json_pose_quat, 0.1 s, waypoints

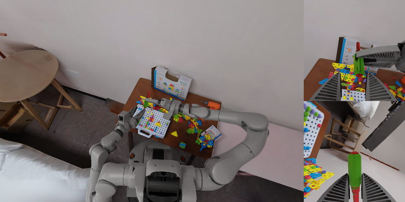R 518 98 287, 37 89 -26, -31 38 87, 26. L 447 147 280, 86 -41 -31, -34 -91 24, 55. Camera -106 44 1260, 54 2 -84, 5 -100 1
{"right": {"position": [0.518, 0.098, 0.287], "rotation": [0.248, -0.023, 0.792, 0.557], "gripper": 0.026}, "left": {"position": [0.447, 0.147, 0.280], "rotation": [0.199, 0.807, -0.076, 0.550], "gripper": 0.055}}

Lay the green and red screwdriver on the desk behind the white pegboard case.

{"right": {"position": [0.517, 0.115, 0.280], "rotation": [0.247, -0.031, 0.786, 0.566], "gripper": 0.020}, "left": {"position": [0.449, 0.146, 0.279], "rotation": [0.197, 0.809, -0.077, 0.548], "gripper": 0.054}}
